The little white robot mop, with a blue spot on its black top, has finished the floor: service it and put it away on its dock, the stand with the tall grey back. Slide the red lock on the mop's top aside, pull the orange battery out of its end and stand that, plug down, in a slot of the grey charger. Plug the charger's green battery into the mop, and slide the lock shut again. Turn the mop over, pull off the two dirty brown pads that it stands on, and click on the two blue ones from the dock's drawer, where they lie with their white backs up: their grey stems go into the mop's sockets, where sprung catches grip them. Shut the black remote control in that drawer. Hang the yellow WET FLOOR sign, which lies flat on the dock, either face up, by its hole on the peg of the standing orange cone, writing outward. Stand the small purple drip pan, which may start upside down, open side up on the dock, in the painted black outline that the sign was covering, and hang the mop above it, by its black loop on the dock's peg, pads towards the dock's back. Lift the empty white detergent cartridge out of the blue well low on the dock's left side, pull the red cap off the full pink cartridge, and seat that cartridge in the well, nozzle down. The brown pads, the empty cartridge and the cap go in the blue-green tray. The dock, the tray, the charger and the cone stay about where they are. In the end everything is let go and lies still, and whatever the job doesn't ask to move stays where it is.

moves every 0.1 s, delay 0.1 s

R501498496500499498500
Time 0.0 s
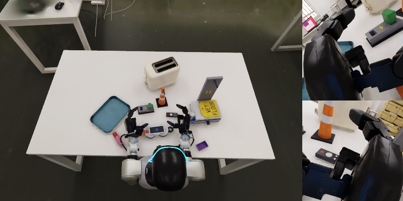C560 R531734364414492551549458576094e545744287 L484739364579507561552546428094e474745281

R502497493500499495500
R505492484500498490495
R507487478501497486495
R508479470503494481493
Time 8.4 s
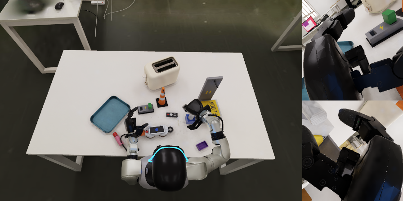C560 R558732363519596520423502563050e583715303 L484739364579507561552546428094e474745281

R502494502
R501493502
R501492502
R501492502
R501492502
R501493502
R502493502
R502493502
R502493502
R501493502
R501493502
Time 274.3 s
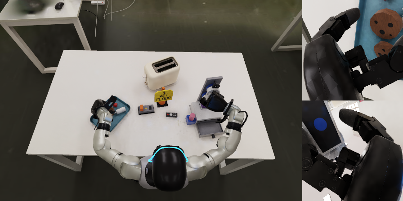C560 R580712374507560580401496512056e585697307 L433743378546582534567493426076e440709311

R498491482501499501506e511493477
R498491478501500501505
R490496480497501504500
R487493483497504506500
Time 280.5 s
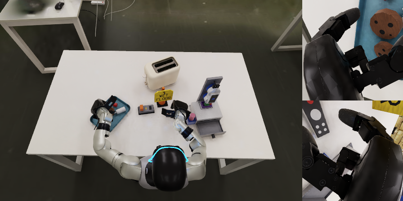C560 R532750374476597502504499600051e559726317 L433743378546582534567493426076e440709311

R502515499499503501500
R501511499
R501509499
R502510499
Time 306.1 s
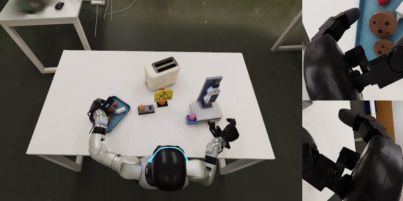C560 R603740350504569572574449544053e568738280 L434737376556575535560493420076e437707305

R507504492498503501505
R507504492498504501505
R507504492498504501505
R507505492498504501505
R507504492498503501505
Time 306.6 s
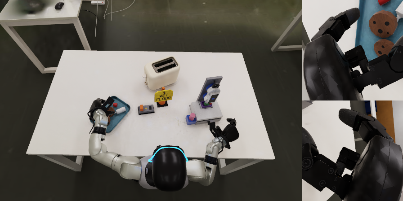C560 R603740350504569572574450544053e568738280 L434737376556575535560493420076e437707305

R507504492498503501505
R507504492499503501505
R507504492499503500500
R507504492499503500500
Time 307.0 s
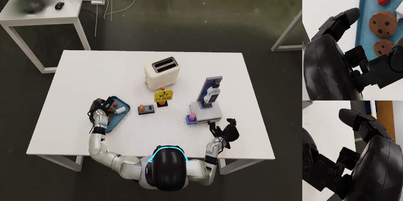C560 R603739350504569572574450545054e568738280 L434737376556575535560493420076e437707305

R506505492498504501500
R507505492498504501500
R507505492498504501500
R506505493498503501500
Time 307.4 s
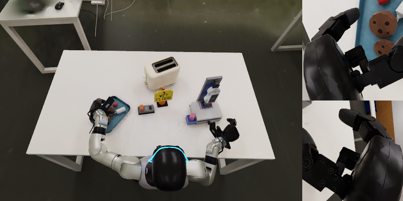C560 R603739350504569572574449544054e568738280 L434737376556575535560493420076e437707305

R506505493498503501500
R506505493498503501500
R506505493498503501500
R506505493498503501500
R506504494498503501500
R504503495
R502502497
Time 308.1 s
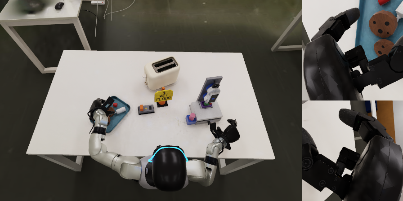C560 R604740349505570571575450544054e568738279 L434737376556575535560493420076e437707305

R502501498
R502500498
R502500498
R502500498
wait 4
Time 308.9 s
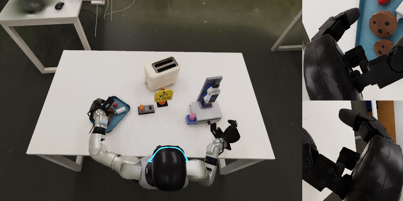C560 R605741348505571571576451544054e568738279 L434737376556575535560493420076e437707305

hold
hold
hold
hold
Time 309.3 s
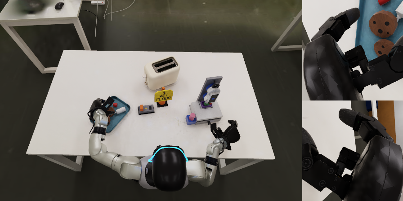C560 R605741348505571571576451543054e568738279 L434737376556575535560493420076e437707305

hold
hold
hold
hold
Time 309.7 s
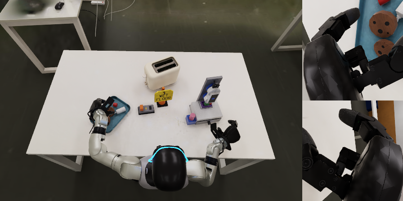C560 R605741348505571571576451543054e568738279 L434737376556575535560493420076e437707305

done
